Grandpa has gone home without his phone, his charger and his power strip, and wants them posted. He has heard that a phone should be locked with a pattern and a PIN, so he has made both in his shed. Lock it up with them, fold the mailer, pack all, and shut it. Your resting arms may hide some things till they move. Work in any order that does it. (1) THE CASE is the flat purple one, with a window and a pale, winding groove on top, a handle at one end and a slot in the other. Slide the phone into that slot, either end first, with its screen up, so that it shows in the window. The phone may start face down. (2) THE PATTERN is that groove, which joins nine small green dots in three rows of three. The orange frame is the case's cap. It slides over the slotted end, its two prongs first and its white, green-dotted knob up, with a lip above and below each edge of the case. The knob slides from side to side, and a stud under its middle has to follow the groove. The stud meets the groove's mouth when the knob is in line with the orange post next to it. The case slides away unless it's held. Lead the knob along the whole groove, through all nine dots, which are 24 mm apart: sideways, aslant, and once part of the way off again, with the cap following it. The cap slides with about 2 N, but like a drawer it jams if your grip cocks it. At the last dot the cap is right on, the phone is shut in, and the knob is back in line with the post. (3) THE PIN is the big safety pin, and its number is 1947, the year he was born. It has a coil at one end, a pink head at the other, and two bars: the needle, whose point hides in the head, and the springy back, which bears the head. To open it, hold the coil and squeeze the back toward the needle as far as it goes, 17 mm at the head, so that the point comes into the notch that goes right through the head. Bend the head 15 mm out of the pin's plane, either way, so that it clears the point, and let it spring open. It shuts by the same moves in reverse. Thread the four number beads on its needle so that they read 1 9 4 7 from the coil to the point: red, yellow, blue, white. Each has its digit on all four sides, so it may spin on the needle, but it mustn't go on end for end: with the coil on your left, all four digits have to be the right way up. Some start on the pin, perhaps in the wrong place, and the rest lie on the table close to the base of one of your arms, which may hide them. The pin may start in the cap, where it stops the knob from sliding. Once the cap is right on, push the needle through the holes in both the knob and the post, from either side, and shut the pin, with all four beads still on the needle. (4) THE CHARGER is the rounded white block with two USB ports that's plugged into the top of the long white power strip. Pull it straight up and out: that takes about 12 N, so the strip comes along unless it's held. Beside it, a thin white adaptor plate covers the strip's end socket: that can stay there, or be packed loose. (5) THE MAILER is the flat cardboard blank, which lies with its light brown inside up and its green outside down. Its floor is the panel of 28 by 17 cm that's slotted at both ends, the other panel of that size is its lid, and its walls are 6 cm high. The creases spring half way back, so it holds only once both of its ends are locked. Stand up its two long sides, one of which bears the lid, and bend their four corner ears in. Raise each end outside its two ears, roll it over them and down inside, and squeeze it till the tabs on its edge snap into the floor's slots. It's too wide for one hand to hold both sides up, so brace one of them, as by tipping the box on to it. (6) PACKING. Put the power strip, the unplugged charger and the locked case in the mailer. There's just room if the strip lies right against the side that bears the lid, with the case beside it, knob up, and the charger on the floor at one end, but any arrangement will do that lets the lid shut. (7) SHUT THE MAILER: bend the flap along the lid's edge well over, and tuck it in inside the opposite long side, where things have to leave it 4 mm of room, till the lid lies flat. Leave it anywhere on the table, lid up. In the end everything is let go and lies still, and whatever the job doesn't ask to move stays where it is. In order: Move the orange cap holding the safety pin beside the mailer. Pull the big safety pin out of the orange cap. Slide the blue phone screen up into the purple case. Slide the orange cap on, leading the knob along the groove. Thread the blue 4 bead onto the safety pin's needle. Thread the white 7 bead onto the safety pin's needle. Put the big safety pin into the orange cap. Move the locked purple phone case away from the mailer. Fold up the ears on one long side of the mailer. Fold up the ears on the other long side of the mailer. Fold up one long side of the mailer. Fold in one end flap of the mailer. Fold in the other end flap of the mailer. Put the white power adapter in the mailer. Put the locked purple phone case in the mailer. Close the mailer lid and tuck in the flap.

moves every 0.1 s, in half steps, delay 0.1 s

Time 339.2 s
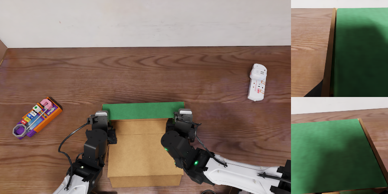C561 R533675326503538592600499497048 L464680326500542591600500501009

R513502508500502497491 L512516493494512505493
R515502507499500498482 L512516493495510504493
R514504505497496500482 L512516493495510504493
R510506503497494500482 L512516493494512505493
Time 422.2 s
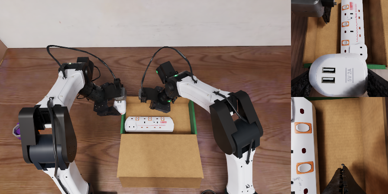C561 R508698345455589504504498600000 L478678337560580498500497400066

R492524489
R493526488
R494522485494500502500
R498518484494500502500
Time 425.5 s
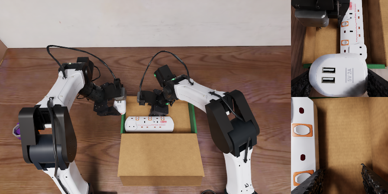C561 R505702344453588503502498600066 L478678337560580498500497400066

R509510479494504499510
R510506480
R510506480495502496500
R510506480495502496500
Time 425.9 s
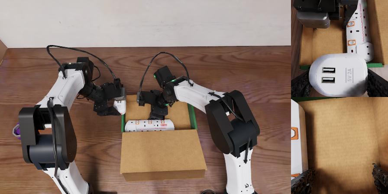C561 R505702344453588504502497600075 L478678337560580498500497400066

R511506482495502496500
R510506480495502496500
R510506480495502496500
R510506480495502496500
R511506482495502496500
R510506480495502496500
R510506483495502496500
R510506483495502496500
R510506483495502496500
R510506483495502496500
R506504488496502498474
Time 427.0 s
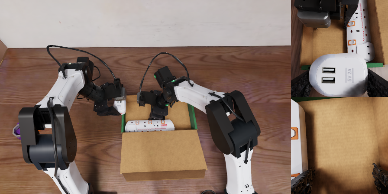C561 R505702344453588504502497600075 L478678337560580498500497400066

R502502493499502498474
R504468505503502500487
R507436517507502502500
R516410518508502504500
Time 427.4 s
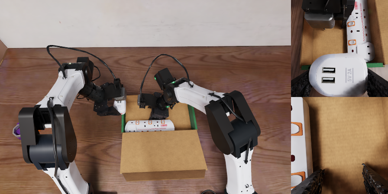C561 R507703340455589499502502600050 L478678337560580498500497400066

R516388528512502506500
R529384533515500511500 L530502503
R543388535518498514500 L558506505
R541408532516498515500 L561506502499496498490
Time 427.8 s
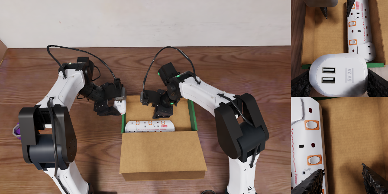C561 R513692339455589498504504600050 L481678338560580499500499400066

R547420530515494517500 L568510495494496499490
R556430526513492518500 L566512492492492499490
R565432525514492519500 L568514488490494500490
R569430527518492521500 L571516485490494500490
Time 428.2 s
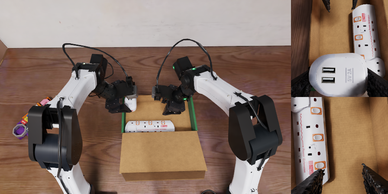C561 R524687341451587497504506600050 L492678340560580501499501400066

R570430518515490521500 L571518488490492500490
R568438512513490521500 L568522488488492501490
R569440517514490519500 L567526486487492502490
R571436523518490521500 L568530488488492504490
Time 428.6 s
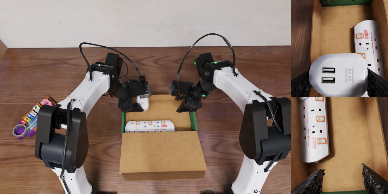C561 R537682340445584495504508600050 L503678340561579501500502400066

R569434527520490520500 L565526490490492503490
R572438527521490519500 L567522493490492503490
R573444526522490516500 L568518498492492503490
R573454526519490513500 L568514502495492504490
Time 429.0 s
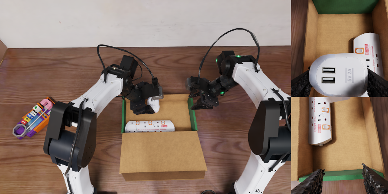C561 R550675340439579495502507600050 L514682339560580499501498400066

R577464528517492510500 L571508505498492501490
R582474527516492508500 L570506508498492501490
R582478524516492505500 L567506508498494501490
R555482524517494503500 L572512507498494501490
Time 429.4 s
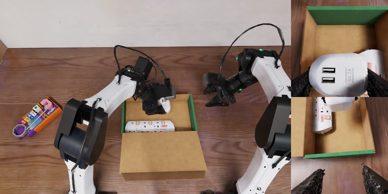C561 R563671341436577496501506600050 L525684340560580499502497400066

R526486523516494501500 L575518507498494501490
R510488517511494502500 L571524505498494501490
R506490515508496501500 L564528503498494501490
R506492515508498501500 L550532503500494503490
